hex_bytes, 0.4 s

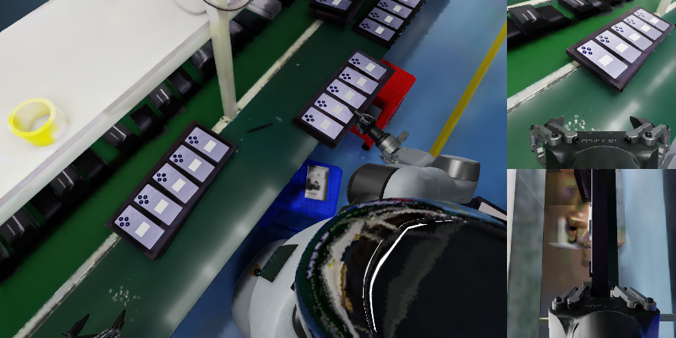R 402 958 669, -63 0 78, -1 100 -1, 21. L -394 824 -70, 3 74 67, 98 -14 11, 102. Camera 971, 0 92 39, 100 0 0

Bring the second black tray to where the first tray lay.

7F98078018048167F8ED1800800800800800800000
